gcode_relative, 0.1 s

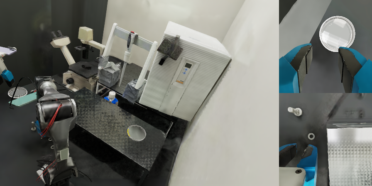R 157 -33 44, 4 8 -100, 99 -15 2, 26. L 250 382 97, 27 13 -95, 39 -92 -1, 44. Camera -242 -525 782, 82 19 -54, 38 -88 27

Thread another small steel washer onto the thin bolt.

T1 G91 G1 X0.0 Y-1.3 Z-1.6 A-0.6 B0.2 C0.3 S26.8
T2 G91 G1 X0.0 Y0.0 Z0.0 A0.0 B0.0 C0.0 S43.9
